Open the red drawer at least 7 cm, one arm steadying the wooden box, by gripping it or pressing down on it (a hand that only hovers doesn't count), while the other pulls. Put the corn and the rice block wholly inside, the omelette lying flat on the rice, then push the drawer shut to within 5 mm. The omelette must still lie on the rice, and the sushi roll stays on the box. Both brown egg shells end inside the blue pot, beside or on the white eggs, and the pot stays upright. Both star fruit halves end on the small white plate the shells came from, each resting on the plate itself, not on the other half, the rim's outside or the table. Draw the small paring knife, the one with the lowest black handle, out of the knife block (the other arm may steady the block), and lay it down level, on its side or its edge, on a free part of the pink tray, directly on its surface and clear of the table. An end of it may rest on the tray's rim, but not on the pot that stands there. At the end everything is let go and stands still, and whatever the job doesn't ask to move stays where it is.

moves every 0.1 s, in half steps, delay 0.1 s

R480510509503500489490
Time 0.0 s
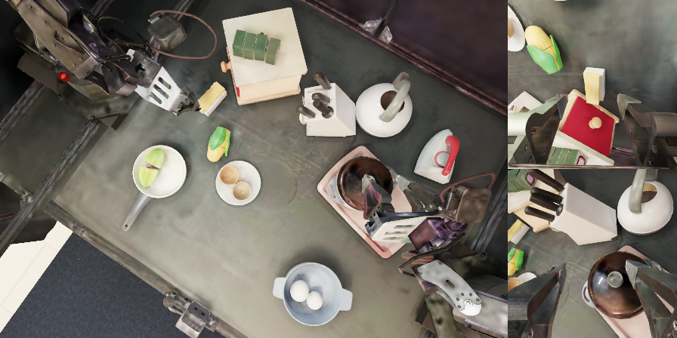C580 R553641272479553582595532504063 L463663316546588514429527565062

R462520518506498478490
R449514528512498472485
R446508534515498470489
R448504537519498468484
R448504537519500468489
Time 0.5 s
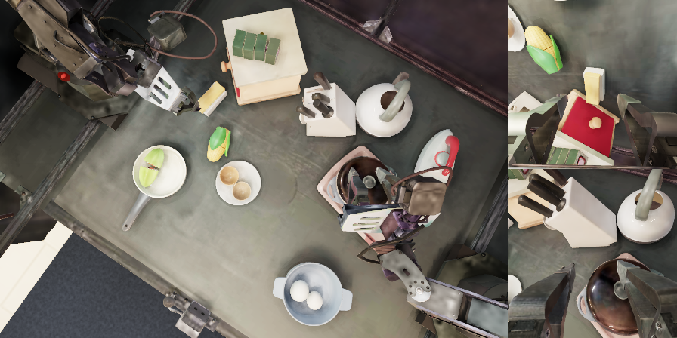C580 R547646277489551585599512506041 L463663316546588514429527565062

R448502537520500470485
R447500536520500470490
R448500537520500470494
R448500537520500470500
R448500537518500471500
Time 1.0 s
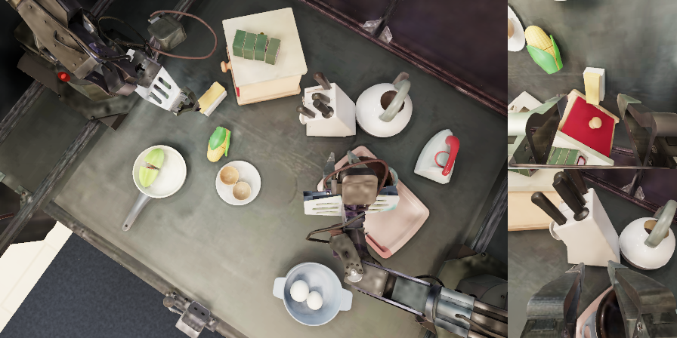C580 R538649284500542591599485506024 L463663316546588514429527565062

R449498536518500471500
R451498535518500471500
R456496535518500476500
R467492526514502485500
R472488523512502488500
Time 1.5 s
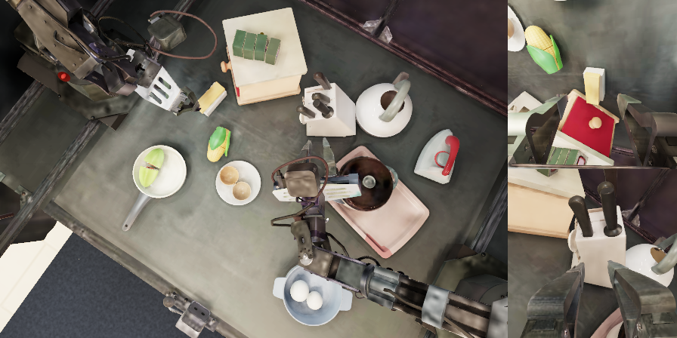C580 R528654292509529595590457504024 L463663316546588514429527565062

R475484521511502491500
R480486521510502494500
R483484519509500495500
R483482519507500496500
R488482519508502498500
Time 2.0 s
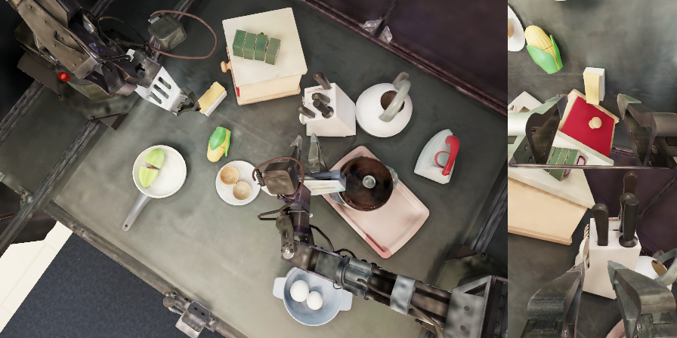C580 R523655295511522597584446503024 L463663316546588514429527565062

R494474513508502498500
R500468512509502495500
R501468509506502499500
R499474510506502503500
R498476508504502507500
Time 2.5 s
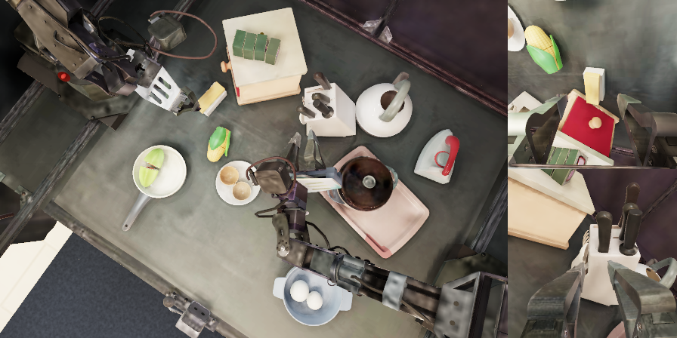C580 R523654296512518598580440501024 L463663316546588514429527565062

R500478507504502507500
R498476508504502507500
R500478507502502508500
R500480507502502508500
R500482504501502506500
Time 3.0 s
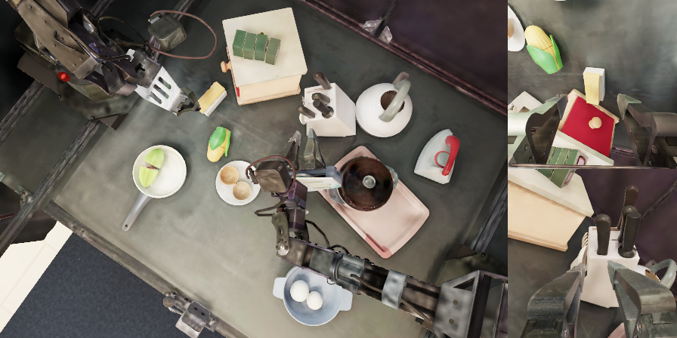C580 R523654296513518598580440500024 L463663316546588514429527565062

R498484501
R498488501
R500494500
hold
hold
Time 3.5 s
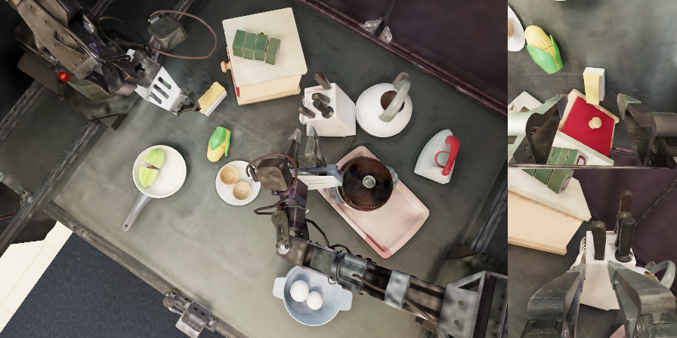C580 R522652297513517598582442500024 L463663316546588514429527565062

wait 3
R502502508
R503504517501502502500
R505506525
R504508527
R503512526
R501518522
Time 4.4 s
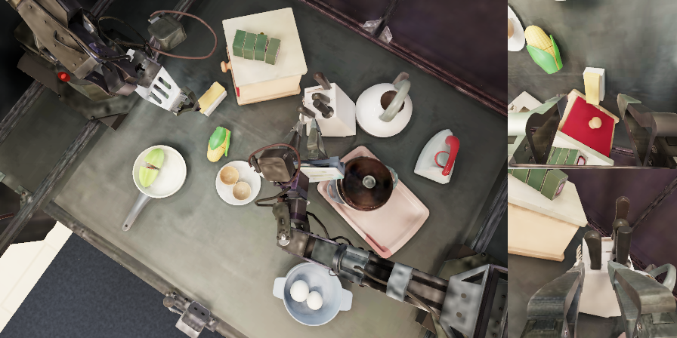C580 R523650301514517598583444498024 L463663316546588514429527565062

R503520517
R502520515
R499518514
R500520516
R500520512
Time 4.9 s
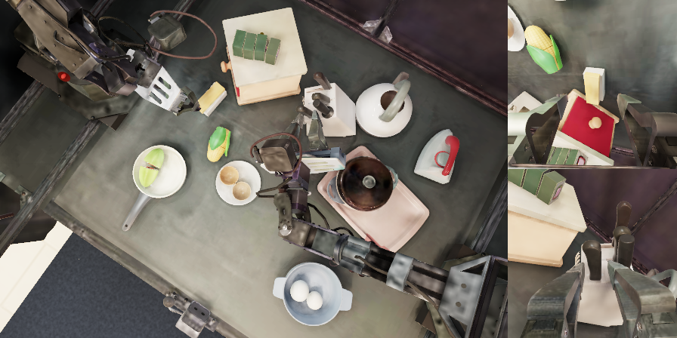C580 R524651305514517598583445498024 L463663316546588514429527565062

R498518508
R495520503
R496518500
R497518499499498494500
R499518498499498494500
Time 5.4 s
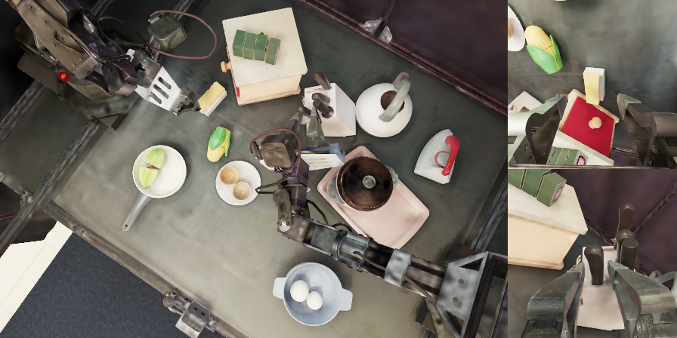C580 R523651306514517598584445498024 L463663316546588514429527565062

R499518498499498494500
R500520500499498494500
R500514500
R502510499
R502504499
R502504499
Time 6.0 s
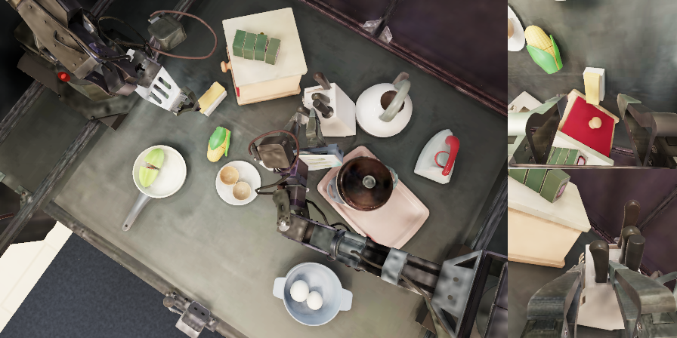C580 R523653306513517598582443499024 L463663316546588514429527565062

R502504499
hold
R503504498
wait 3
R500502500500500500476
R500502500500500500476
R500500500500500500485
R500500500498500501485
R500500500498500501485
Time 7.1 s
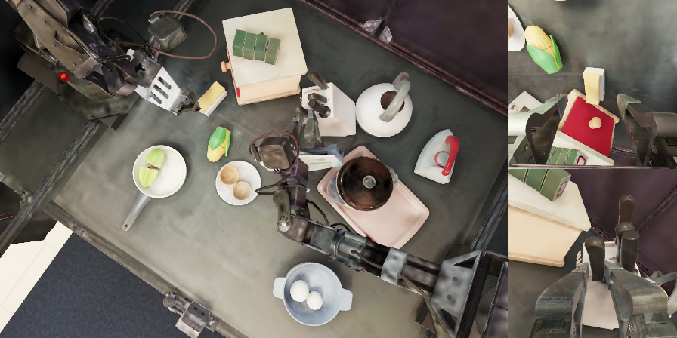C580 R523653306513517598582443499015 L463663316546588514429527565062

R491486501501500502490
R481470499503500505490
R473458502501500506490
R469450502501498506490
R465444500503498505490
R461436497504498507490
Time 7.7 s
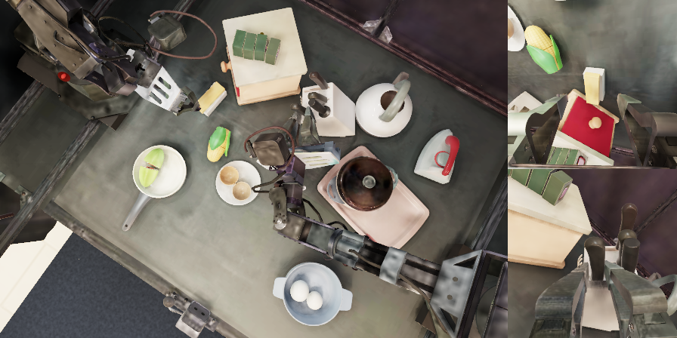C580 R522651307514518597581442499015 L463663316546588514429527565062

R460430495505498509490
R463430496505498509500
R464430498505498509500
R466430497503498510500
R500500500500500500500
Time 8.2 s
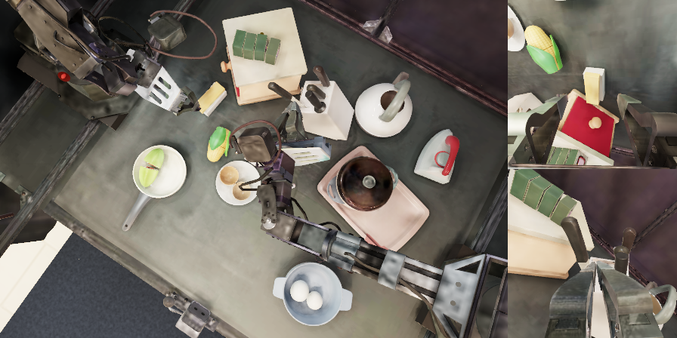C580 R516645307514518597581441499000 L463663316546588514429527565062

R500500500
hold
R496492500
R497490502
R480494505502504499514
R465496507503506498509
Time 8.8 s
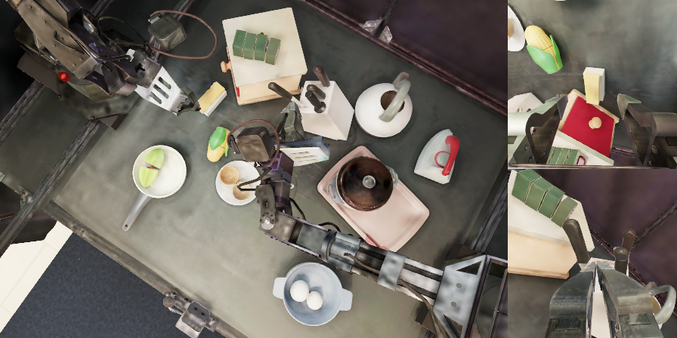C580 R516644307515518597580441499001 L463663316546588514429527565062

R463494508505512493514
R465494504506516490507
R470492501506518487513
R474490499505520488509
R481488499505518488509
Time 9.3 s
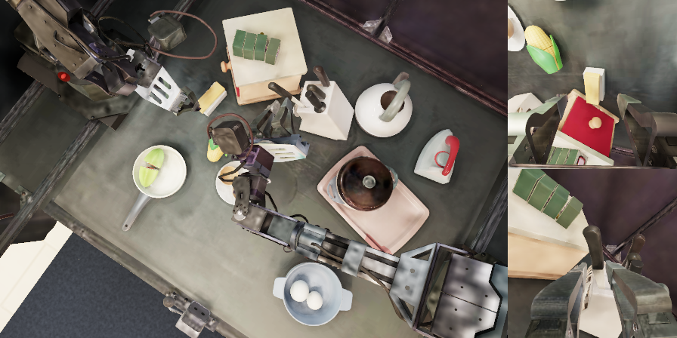C580 R511646309526515595574434490020 L463663316546588514429527565062

R489486502504514491505
R500484507503510494500
R503480510502506496500
R506480515
R507484519
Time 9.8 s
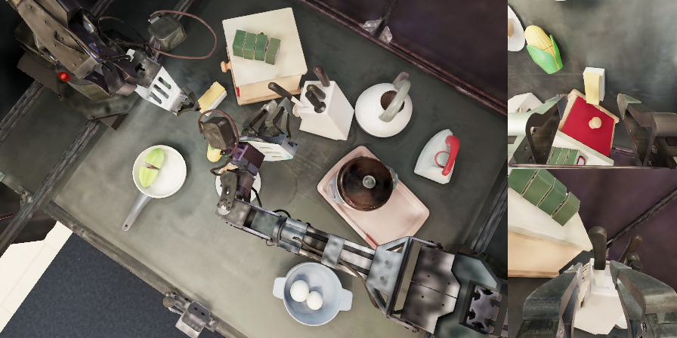C580 R511647309537511592565426483028 L463663316546588514429527565062

R506482518
R504484519
R504484519
R503482517
R500484512
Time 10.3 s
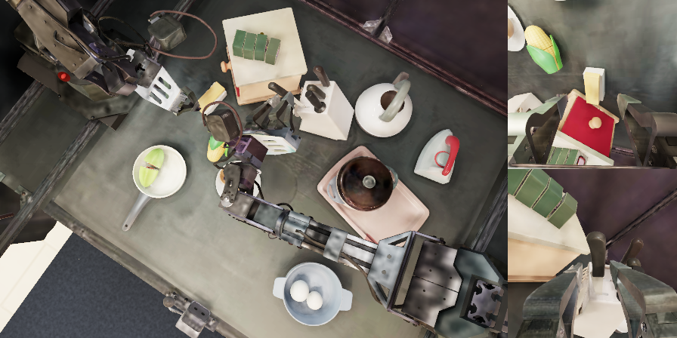C580 R512647312537511592565426483028 L463663316546588514429527565062

R496482509
R494482506
R494482506
R493482504
R494482506
R495482503
R497486502
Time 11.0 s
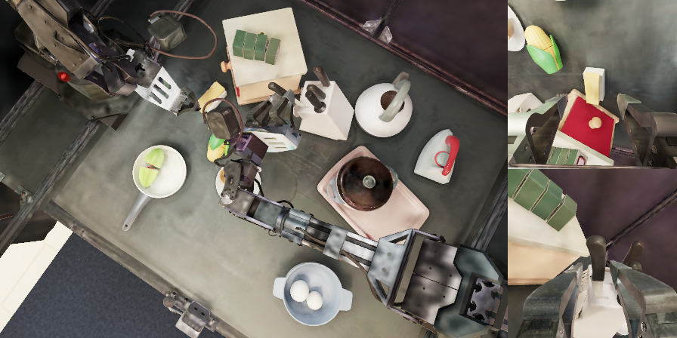C580 R512646313537511592565426482028 L463663316546588514429527565062

R499488503
R499488503
R499492503
R501494502
R501494502
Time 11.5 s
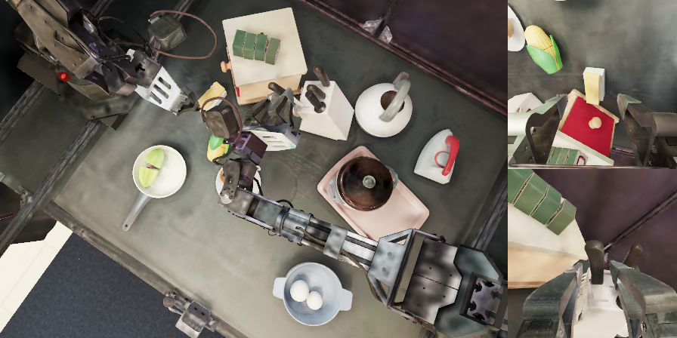C580 R512645314537510592566427482028 L463663316546588514429527565062

R500494500
hold
hold
R500494500
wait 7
R500502500500500500471
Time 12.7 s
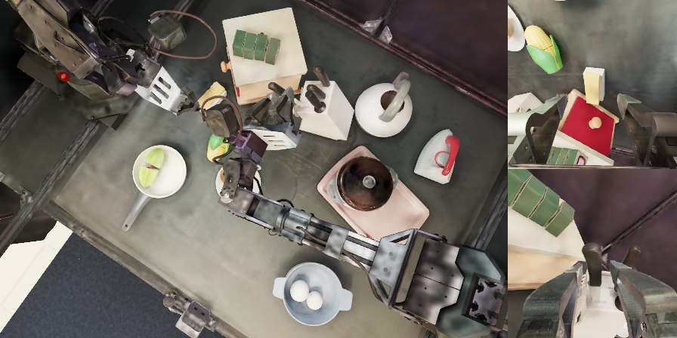C580 R512645314537510592566427482028 L463663316546588514429527565062

R500502500500500500471
R500502500500500500484
R500502500500500500485
R500502500500500500485
R492492502501500502490
R483486503502500503490
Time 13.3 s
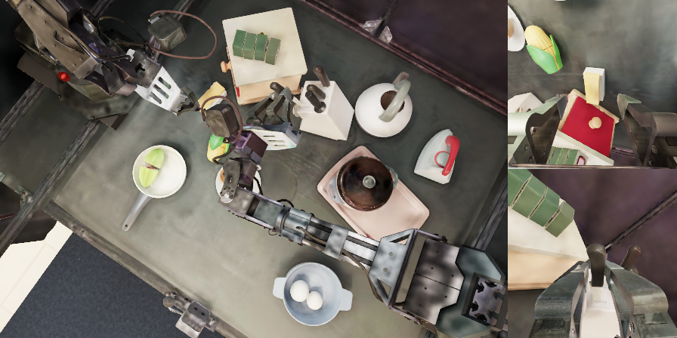C580 R512644314537510592566427482016 L463663316546588514429527565062

R477480504
R475480505
R475488505
R473494502
R473496502
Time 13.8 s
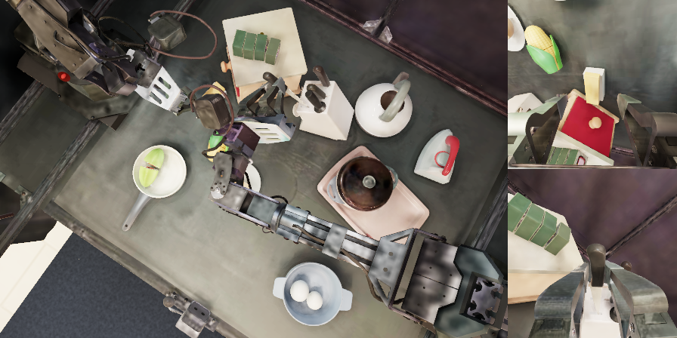C580 R508638315537510592568430481016 L463663316546588514429527565062

R471498503
R471498503
R470496501
R480504498497498495490
R485514495496498493490
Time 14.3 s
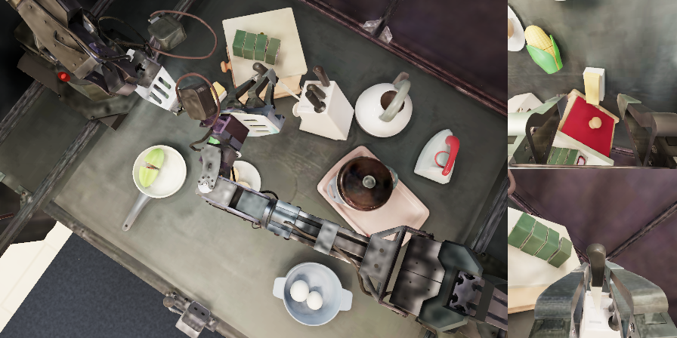C580 R504632317537510592568429480016 L463663316546588514429527565062

R490516494497498495490
R490518494
R490520494
R489520493
R492512493
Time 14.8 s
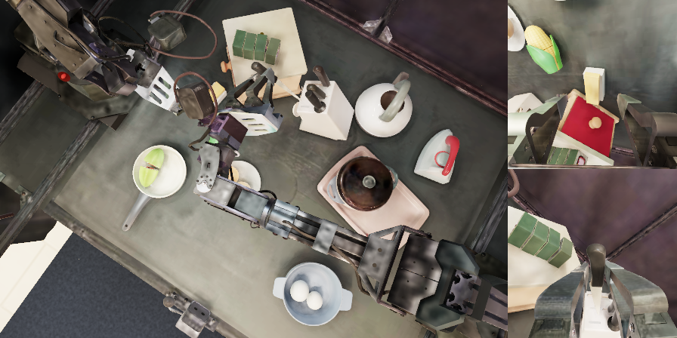C580 R503633317537510592567428481016 L463663316546588514429527565062

R493508495
R496504498
hold
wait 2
R500498477495494491490
R501496453490486483490
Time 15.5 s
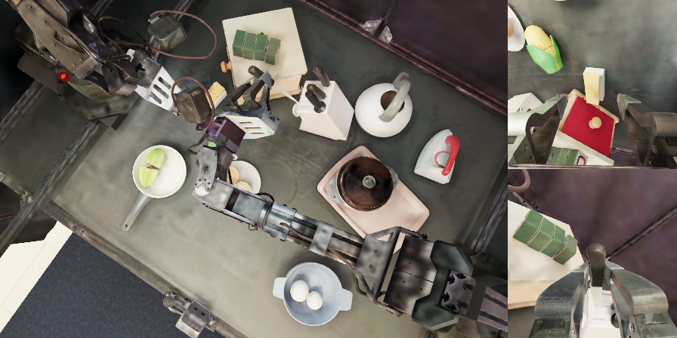C580 R502635316537511592565427482016 L463663316546588514429527565062

R498488437486478480490
R494478430485474483490
R506480434484474481490
R519486441483476480490
R534492448481476479490
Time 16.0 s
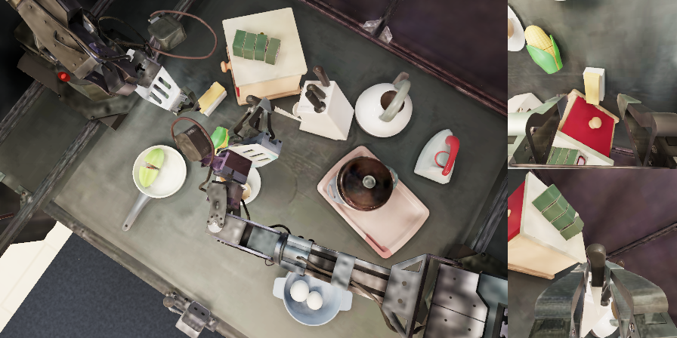C580 R502636304525515596555416499016 L463663316546588514429527565062

R544494453481476479490
R551496456482476481490
R554500457482476481490
R553502455482474481490
R553504455482474481490
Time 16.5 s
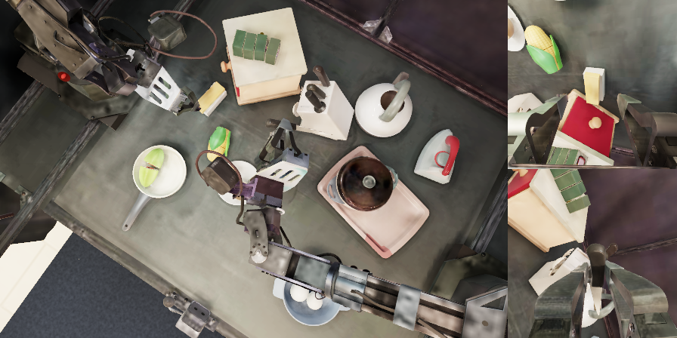C580 R511636294510527596536409522016 L463663316546588514429527565062

R553506455482474481490
R554510457481474479490
R554512457481474479490
R553514455481474479490
R553514455481474479490
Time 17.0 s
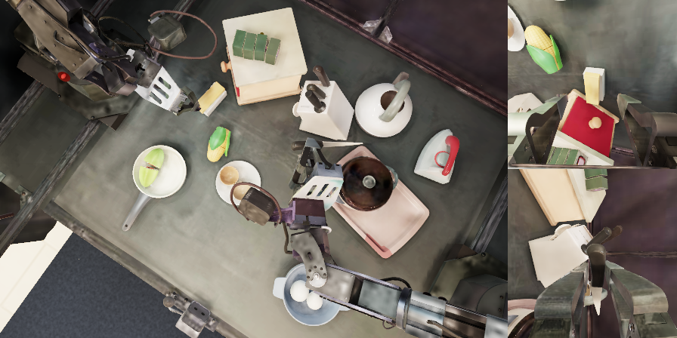C580 R522636285496540592515409540016 L463663316546588514429527565062

R553516455481474479490
R553518455481476479490
R553518455481476479490
R554522454480476477490
R554524454480476477490
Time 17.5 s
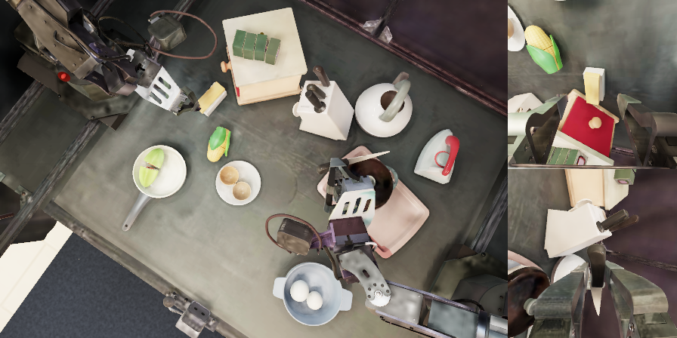C580 R531637277487551585493414551016 L463663316546588514429527565062

R554524454480476477490
R554526454480476477490
R554528454480478477490
R556530458480478477490
R556528458479478475490
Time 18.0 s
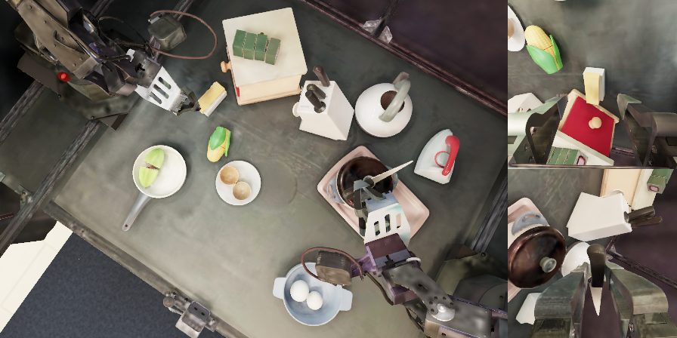C580 R542638268481565574468425558016 L463663316546588514429527565062

R556530458479478475490
R556532458479480475490
R558534457478480474490
R557540460477480472490
R556546461477480472490
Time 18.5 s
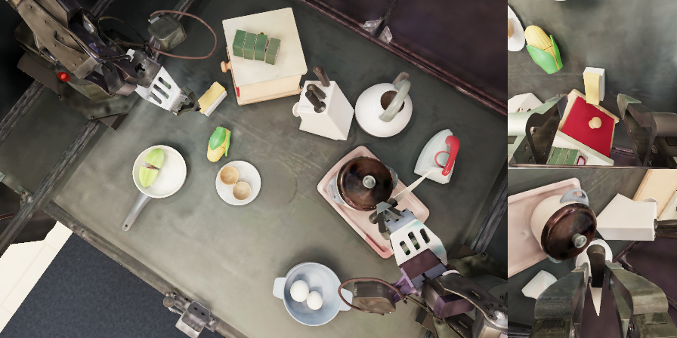C580 R553640258480578559441442557016 L463663316546588514429527565062

R553554464476482470490
R552558465476482470490
R549564469476480470490
R547568470476480470490
R544574472475480468490
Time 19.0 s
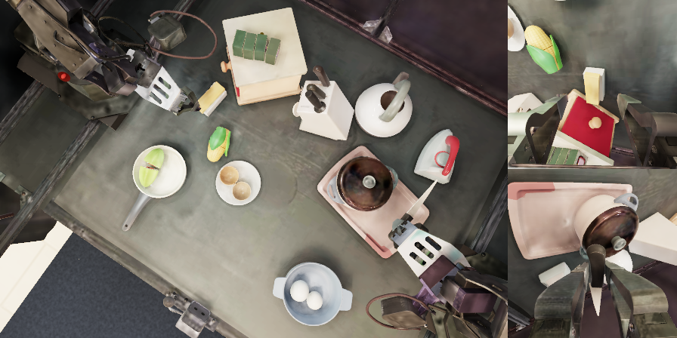C580 R562647251486588546423461551016 L463663316546588514429527565062

R542580473474480467490
R537582476475480468490
R535582477476480470490
R532580479477480472490
R530580480477482476490
